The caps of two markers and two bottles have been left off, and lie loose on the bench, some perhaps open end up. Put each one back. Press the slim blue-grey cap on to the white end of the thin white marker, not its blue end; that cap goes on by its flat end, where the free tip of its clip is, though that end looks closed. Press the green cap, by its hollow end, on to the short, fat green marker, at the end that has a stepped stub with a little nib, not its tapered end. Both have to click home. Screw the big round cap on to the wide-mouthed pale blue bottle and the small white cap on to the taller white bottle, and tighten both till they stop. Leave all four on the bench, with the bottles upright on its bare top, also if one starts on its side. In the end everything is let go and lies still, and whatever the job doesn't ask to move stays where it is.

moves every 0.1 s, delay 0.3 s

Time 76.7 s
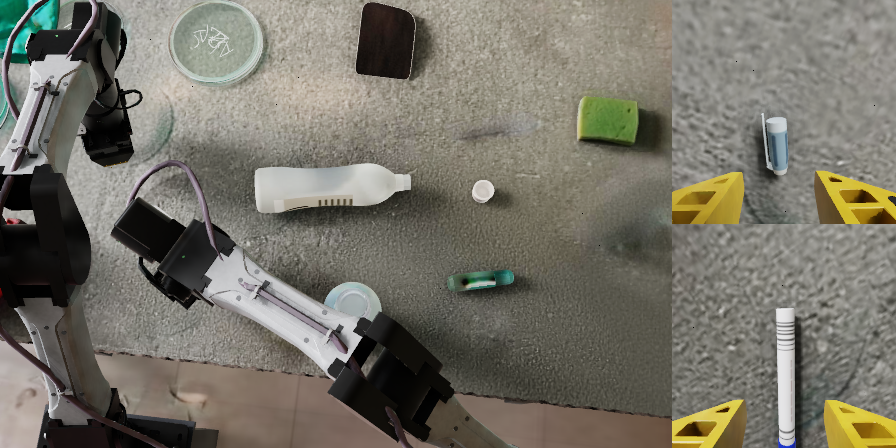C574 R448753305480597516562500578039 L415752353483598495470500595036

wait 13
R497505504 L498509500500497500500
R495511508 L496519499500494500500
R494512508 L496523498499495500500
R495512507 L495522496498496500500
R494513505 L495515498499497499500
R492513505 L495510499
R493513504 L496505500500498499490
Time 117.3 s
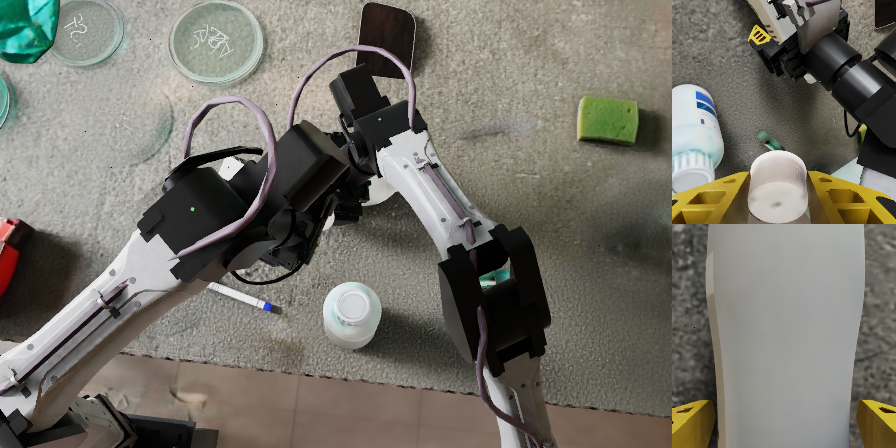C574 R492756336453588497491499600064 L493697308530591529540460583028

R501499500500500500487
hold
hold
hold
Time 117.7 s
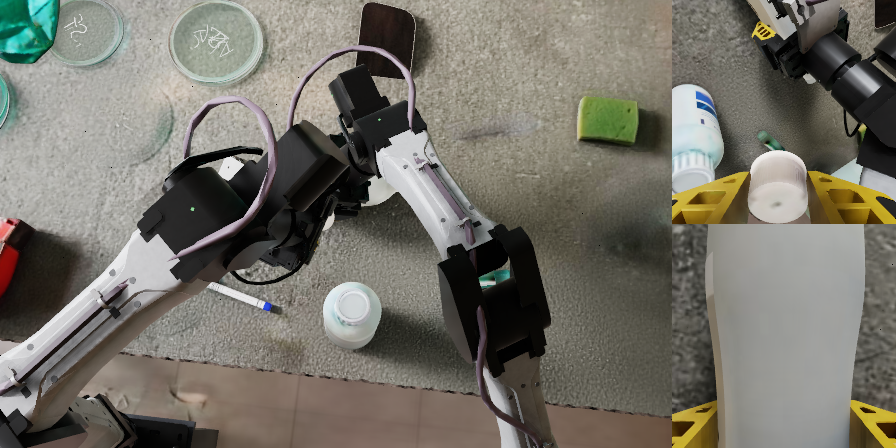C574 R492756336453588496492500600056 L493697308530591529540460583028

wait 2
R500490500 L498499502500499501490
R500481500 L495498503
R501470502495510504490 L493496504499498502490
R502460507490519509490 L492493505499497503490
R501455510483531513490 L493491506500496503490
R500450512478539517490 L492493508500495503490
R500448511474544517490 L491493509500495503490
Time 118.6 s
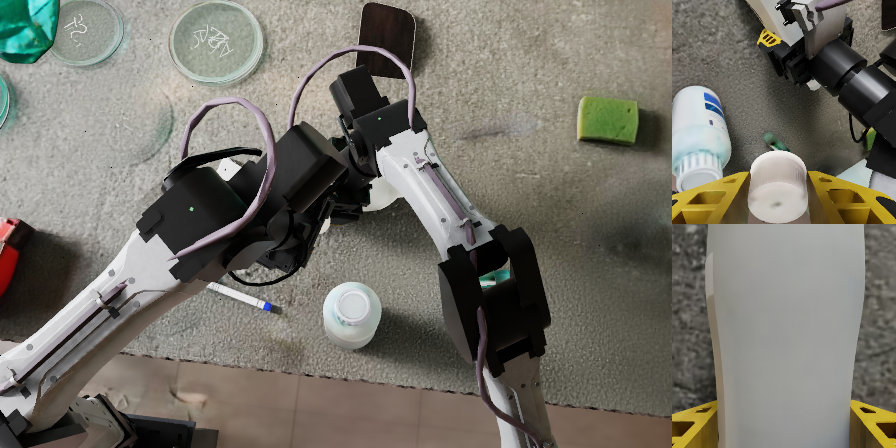C574 R492756333454588492496506600056 L492696307527592527541463583028

R499448506470545516490 L490493510500495503490
R497452500467545514490 L491493510500495503490
R497458496464544513490 L492493509500495503490
R498462494462544511490 L493493509500495502490
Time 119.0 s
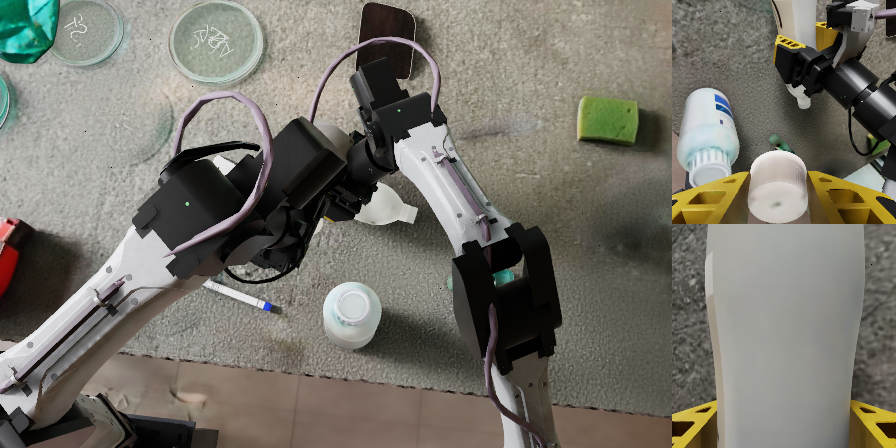C574 R494751334444582490530532590056 L490694306524594526541466584028

R499462494461543509490 L493493510500495502490
R499463494460543507490 L493494510501495502490
R499463494460542505490 L493496510501495501490
R498464492460542503490 L495500510501496501490
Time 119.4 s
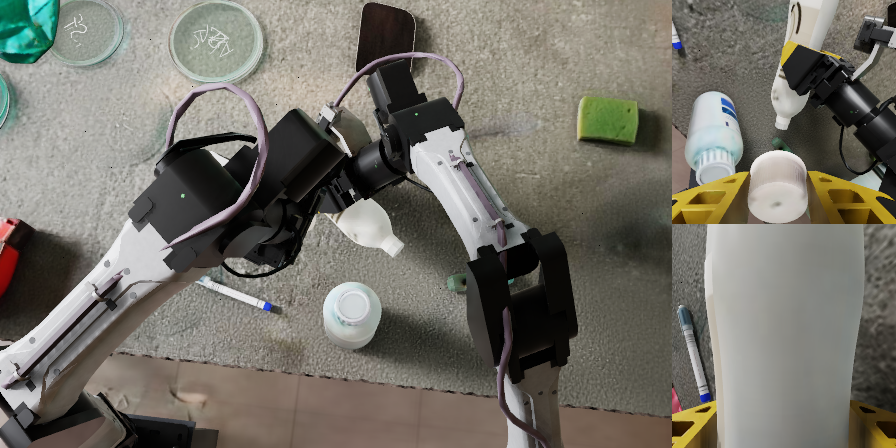C574 R494746331435575488560561551056 L488692306521595525541469586028

R496466491460541502490 L496503510501496501490
R496467491460542501490 L497505510501496501490
R496468491460541500490 L498507510501497501490
R496468492460542499490 L497509509500497501490
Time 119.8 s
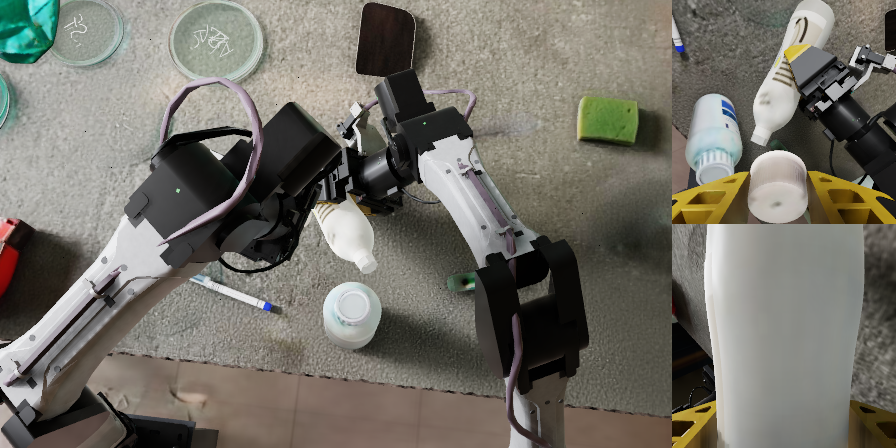C574 R494743326430570485572569493056 L487691307520595525540469586028

R496471492459542497490 L496511508500497502490
R496476492461541497490 L496511508500497502490
R494480493463539497490 L496510507500497501490
R495489495474528498490 L496508507500497501490
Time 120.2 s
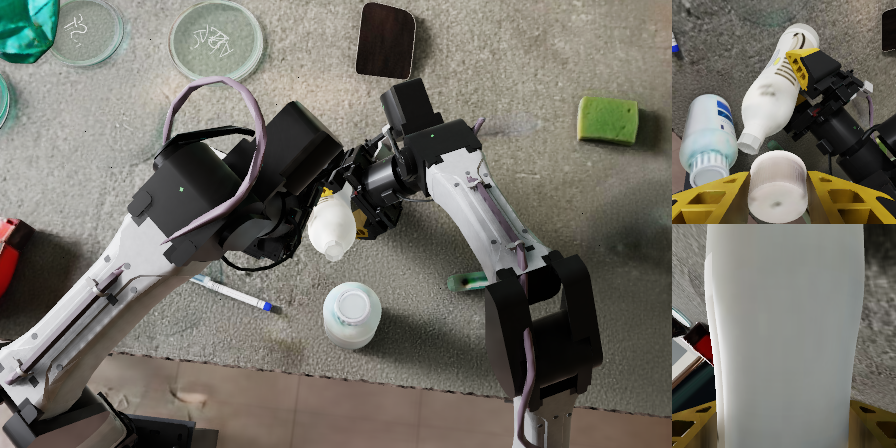C574 R494740323428568487560552439056 L488692308520595526539468586028

R496496498485517499490 L495507507500497501490
R498499500494508500490 L495507507501497501490
R499501498497504500490 L495508507501497501490
R499501497 L495507506501497501490
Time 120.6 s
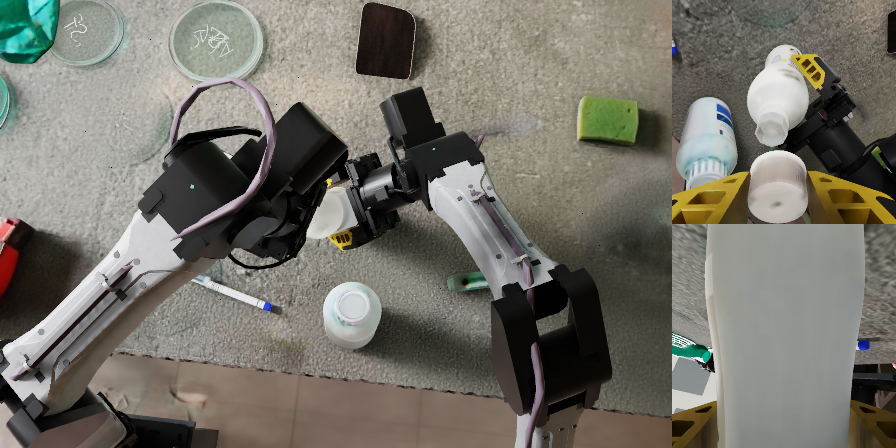C574 R494738322426567490534524409056 L489695309519595525540469586028

R499501497 L495505506501497500490
R499501497 L494505506
R499501497 L494504506
R499501497 L493502505
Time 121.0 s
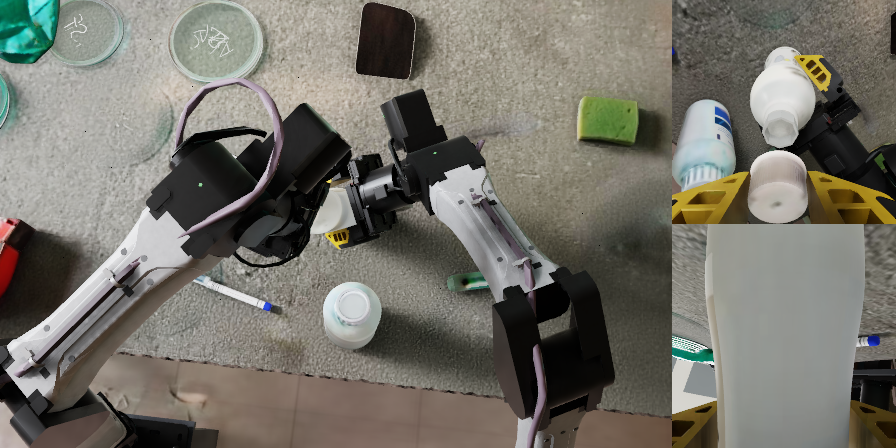C574 R493738322426566492530522407056 L489697310519595525540469587028

R499501497 L494500505501497500490
R499501497 L494499504
R499501497 L494498504502497499490
R499501497 L494498504
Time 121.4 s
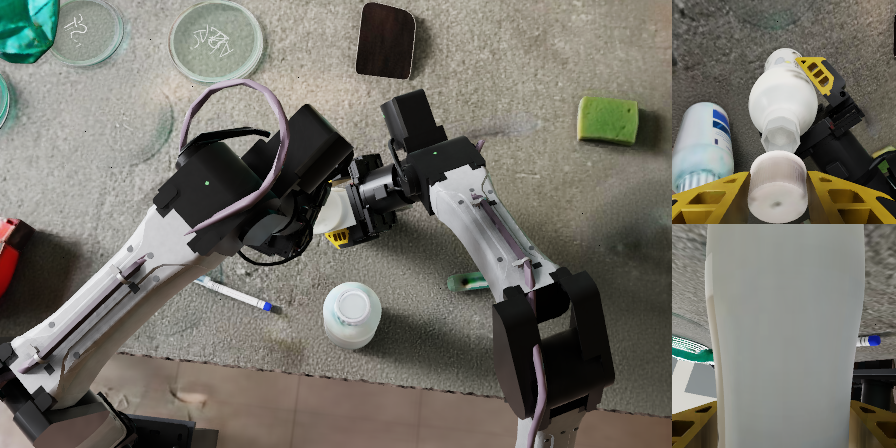C574 R493738322426566492529522407056 L490699310518595525539470587028

R499501498 L493498504
R499501498 L493497504
R499501498 L494496503
L496498502
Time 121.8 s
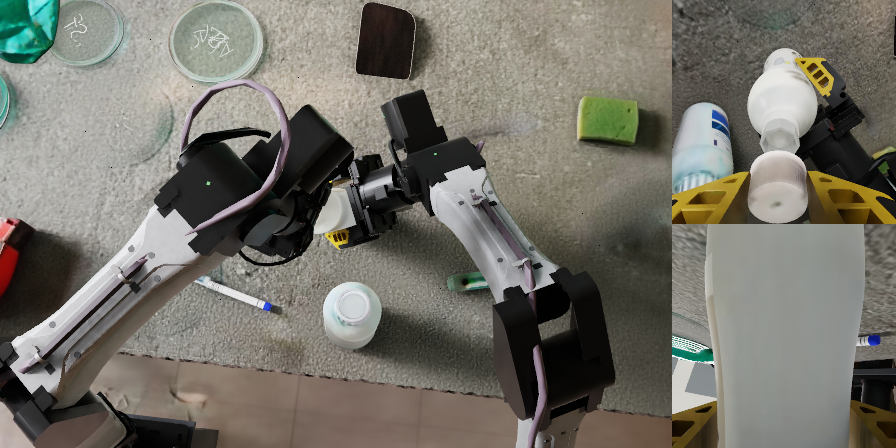C574 R493738322425566492529522407056 L490700311518595525539470587028

L498500501
hold
hold
hold
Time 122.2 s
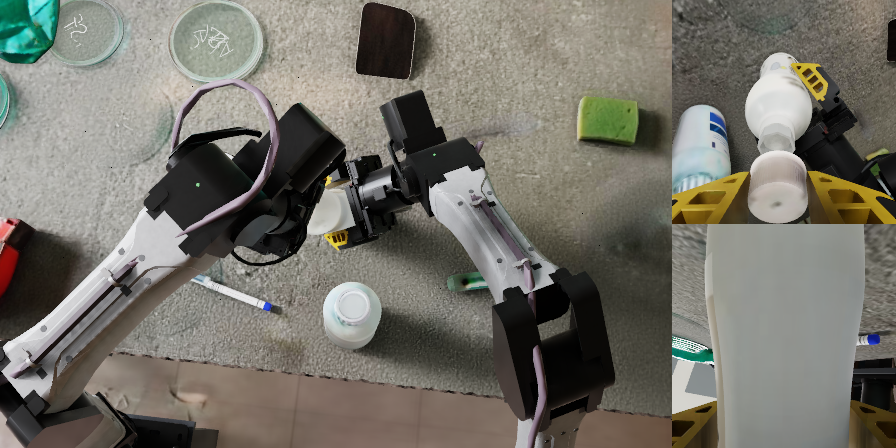C574 R493738322426566492529521407056 L488699311519595527537468587028

hold
L500504501
L499507502499500501490
L499509502
L501509502
L502510502
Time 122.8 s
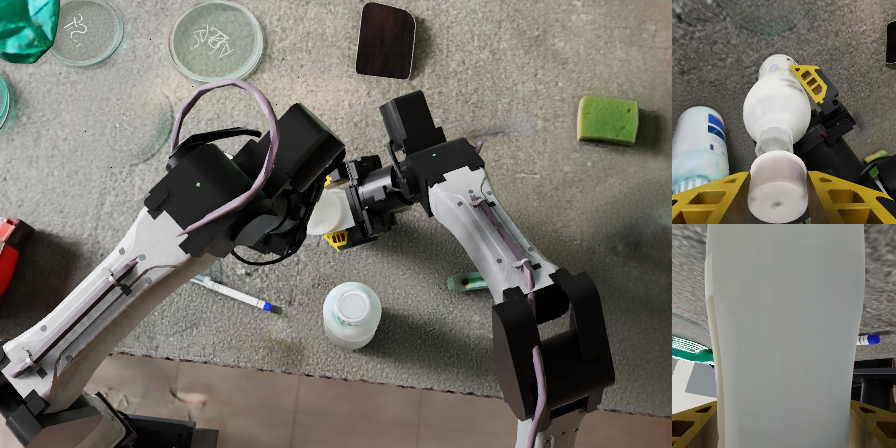C574 R493738322426566492529521407056 L488700312518595527537468587028

L502509501
L501508501
L502508502
L502505502
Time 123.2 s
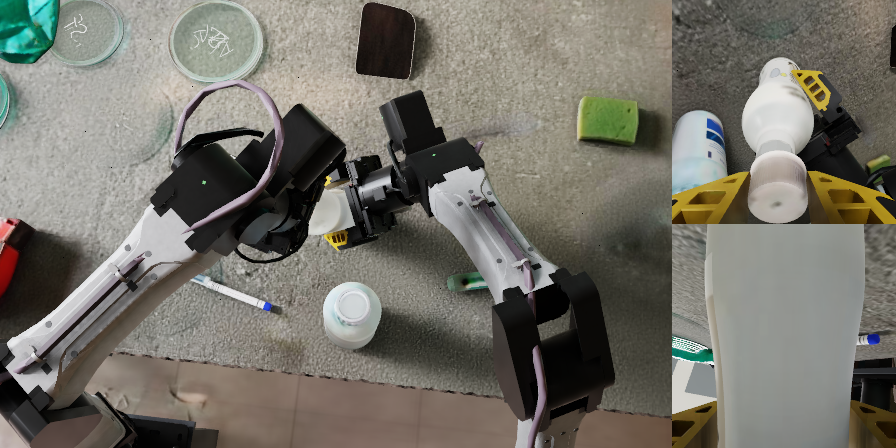C574 R493738322426566492529521407056 L488702312518595527536469588028

L502502501
hold
hold
hold
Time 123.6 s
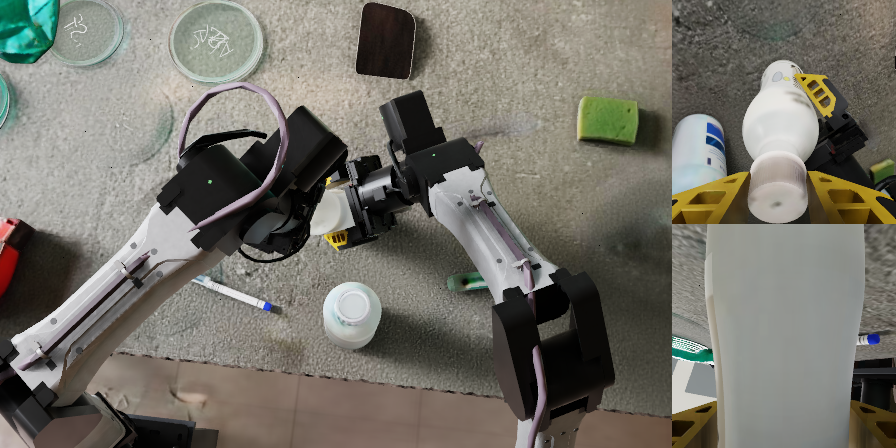C574 R493738322426566492529521407056 L488705313517595526536469588028

hold
L501506501499501501490
L502512501
L502517502498501502490
L501518501497501503490
L502519501497501503490
L502522502496501504490
L502526502495501505490
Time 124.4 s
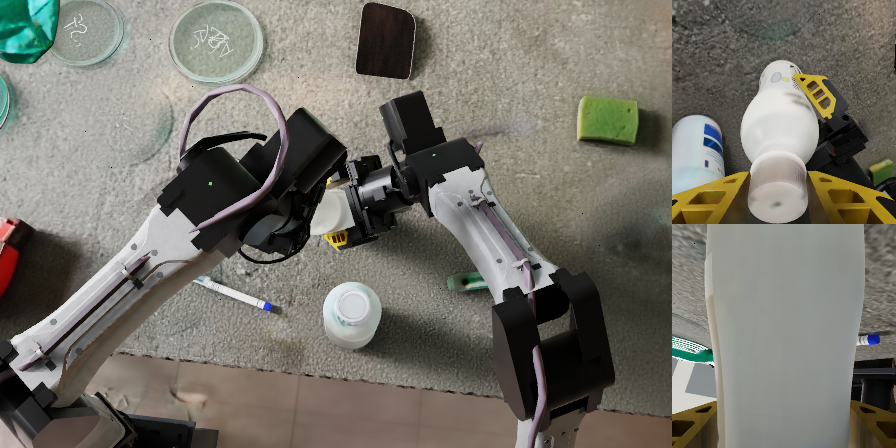C574 R493738322426566492529521407056 L488706313518595527536468588028

L502529502494501505490
L502531502494501506490
L502531502496512509490
L502531502498524513490
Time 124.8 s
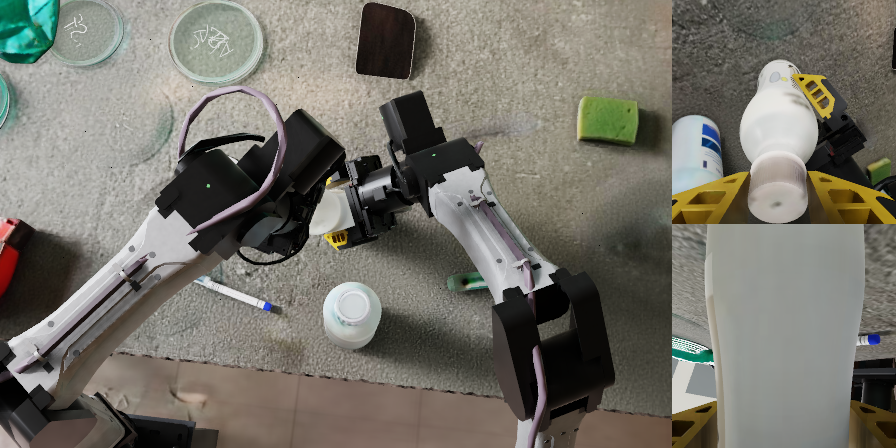C574 R493738322426566492529521407056 L488706313519594527536468588028

L502530502499533515490
L502530502500538517490
L502530501501540517490
L502529501501541517490
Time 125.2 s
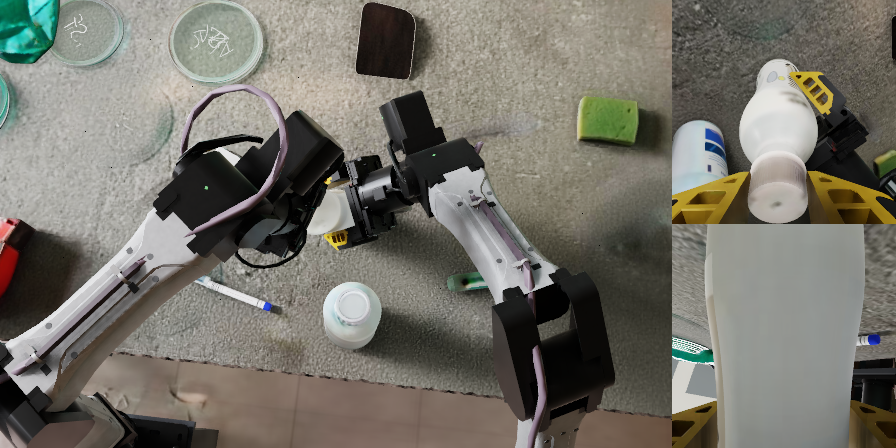C574 R493738322426566492529521407056 L488706313519594528546466582028

L502528501501542518490
L501528500501542518490
L501527500501542518490
L501527500501542518490
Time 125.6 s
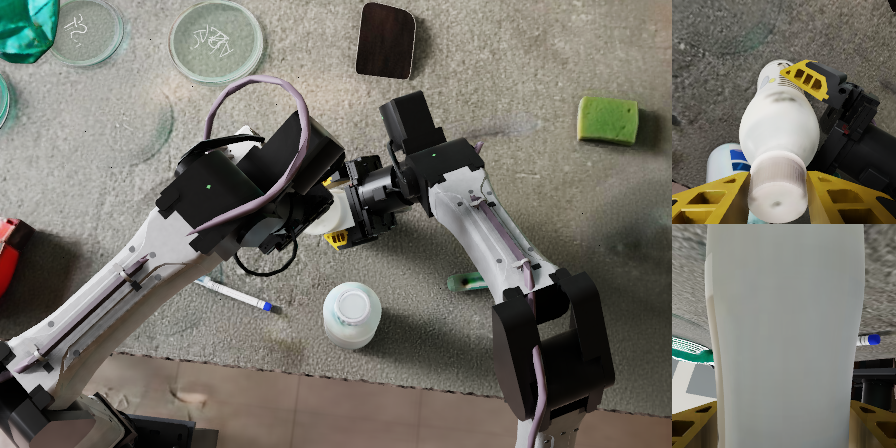C574 R493738322426566492529521407056 L489707314520594528576467556028

L501527500501542518490
L501527500501543518490
L500527500501543518490
L500526500502543518490
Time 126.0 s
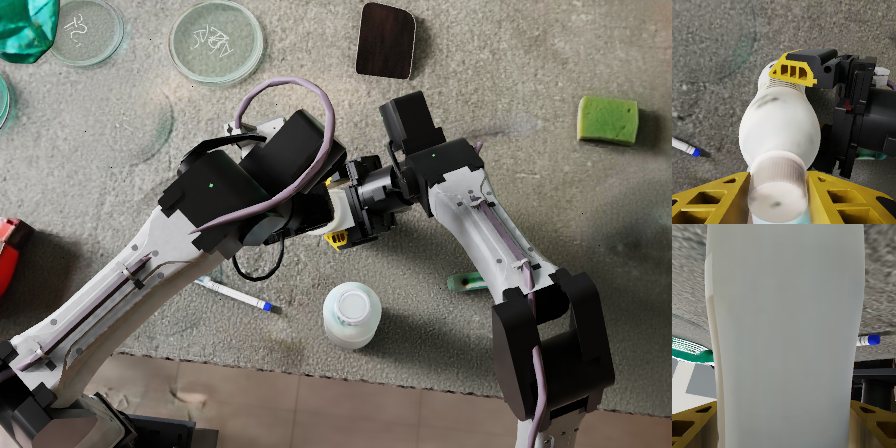C574 R493738322426566492529521407056 L489707314520594528594474521028

L500526500502543518490
L500527500502543518490
L500527500502543519490
L499527500502543519490
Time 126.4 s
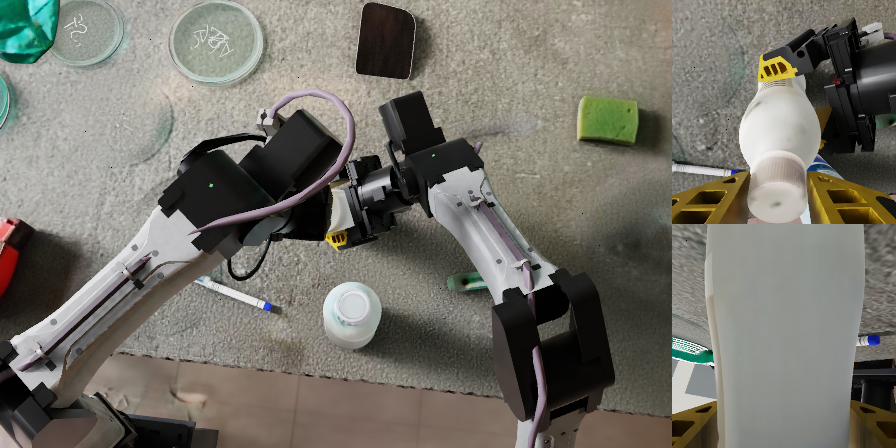C574 R493738322426567492529521407056 L489707314520594528597485481028

L499527501502543519490
L499527501502543519490
L499527501503543519490
L499526501503544520490
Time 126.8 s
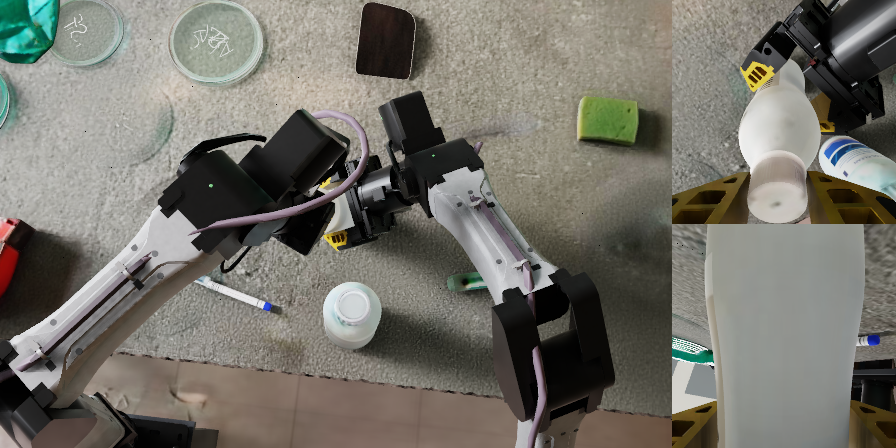C574 R493738322426567492529521407056 L489707313521594528586496449028

L500500500500500500490
L500500500500500500490
hold
hold
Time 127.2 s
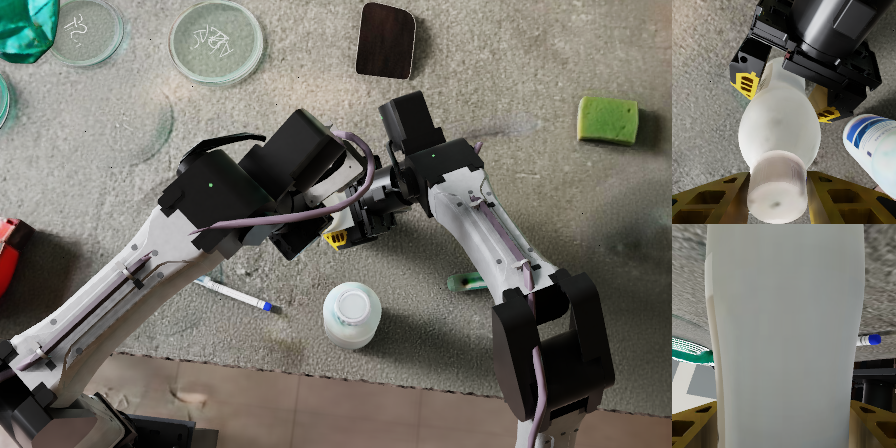C574 R493738322426567492528521406056 L490707313522594527565507425028

hold
L499506500498497501490
L499511500497495501490
L499515501496494502490
L499519501495492502490
L499522501494491503490
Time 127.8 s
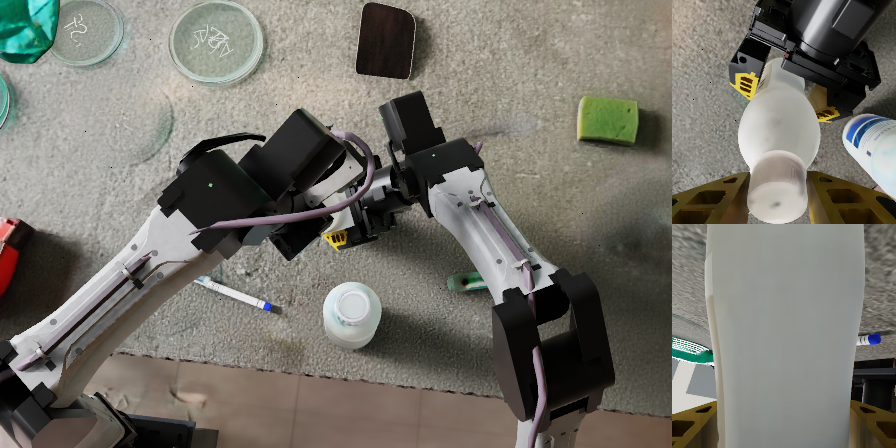C574 R493738322426567492529521407056 L490707313522594527565506424028

L499526501493491503490
L499528501493492504490
L499528501493493505490
L499527501494495505490
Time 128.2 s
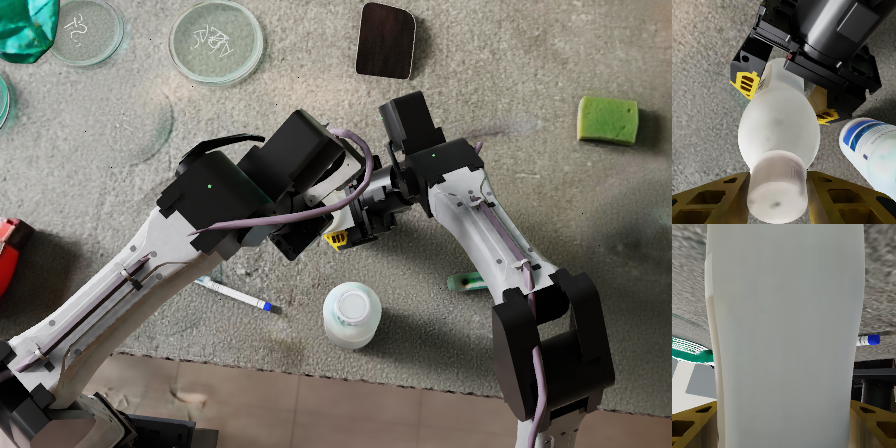C574 R493738322426567492529521407056 L490707313522594527568505427028

L499527502495502507490
L499527501496508509490
L499527501497514511490
L499527501498518512490
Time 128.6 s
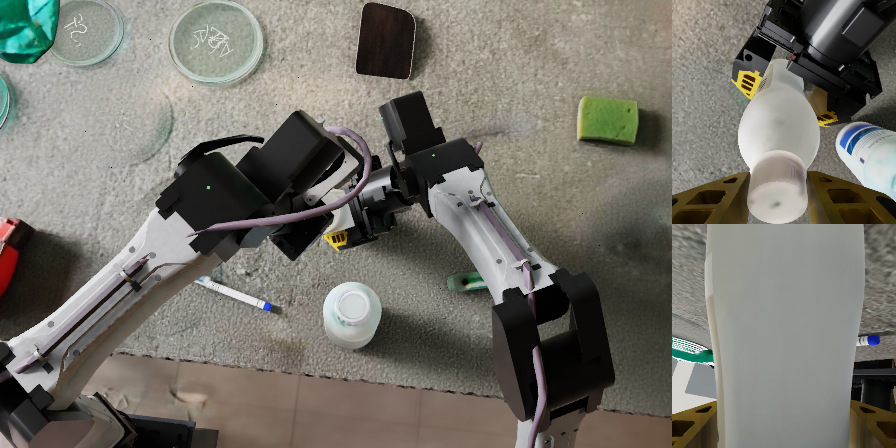C574 R493738322426567492529521407056 L490707313523593528571503430028

L499526501499521513490
L499527502499522513490
L499527502500524514490
L500500500500500500490
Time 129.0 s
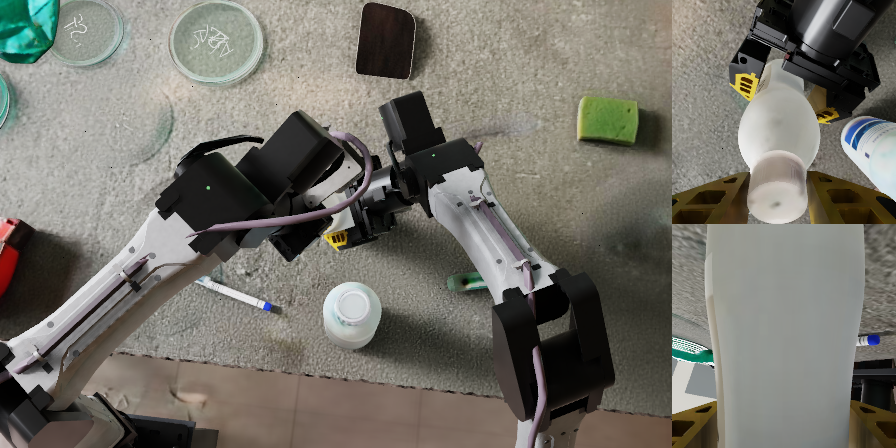C574 R493738322426567492529521407056 L490707313523593528565506424028

L500500500500500500490
hold
hold
L500501500500500501522
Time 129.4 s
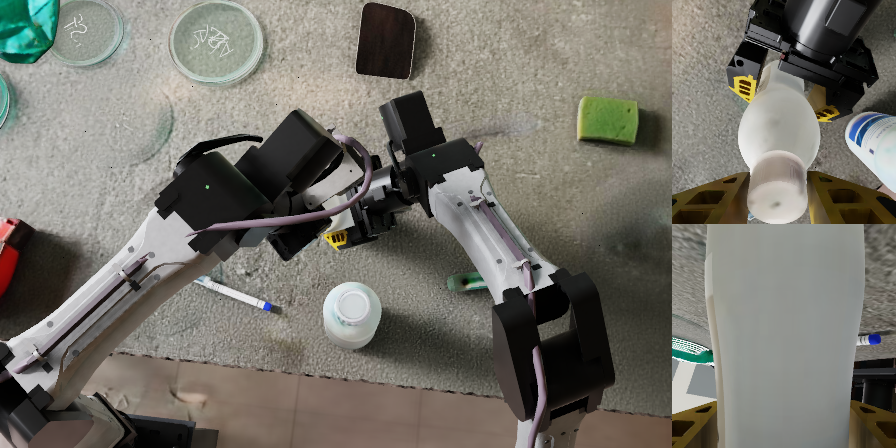C574 R493738322426566492528521406056 L490707313523593528561508421028

L500501500500500500522
L500501500500500500515
hold
hold
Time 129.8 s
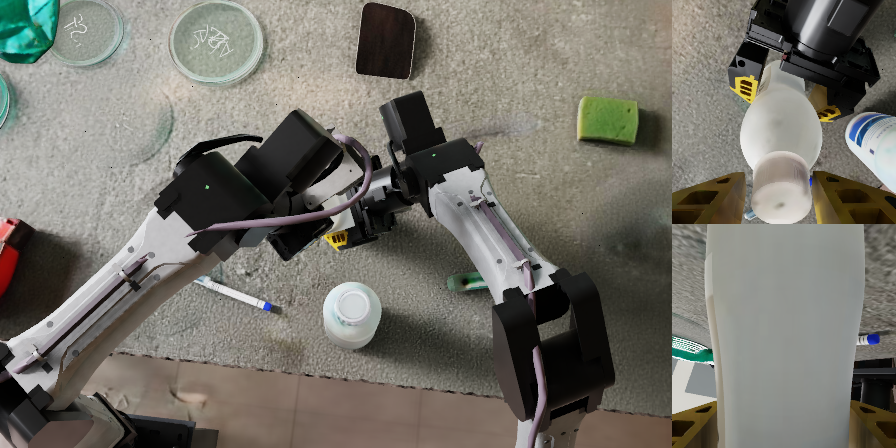C574 R493738321426566492530522407056 L490707314523593528561508422041

hold
L500499499
L500496498
L500492496
L500488495500501500500
R504501505495501502490 L501484495
R507502509492502505490 L503479497
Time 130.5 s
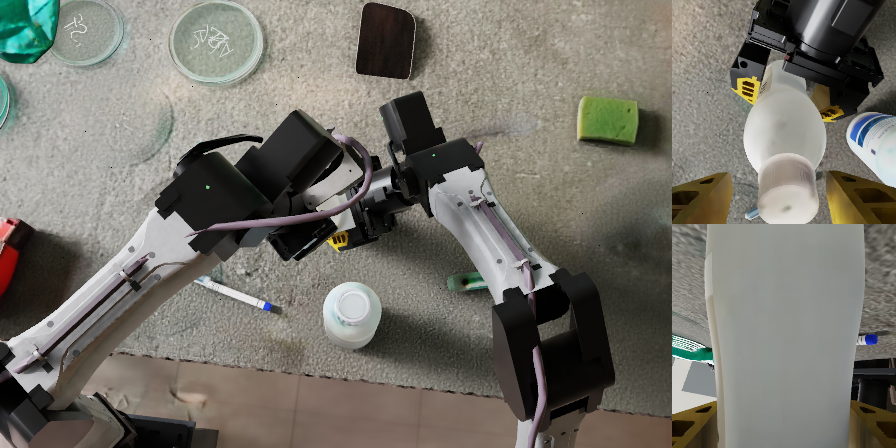C574 R493738321426566491530522407056 L489707313523593528562508422049

R511501515485501511490 L502478498502501498500
R514502518480501515490 L502479498
R513503518484500515490 L503483499
R511504515490500513490 L503488500
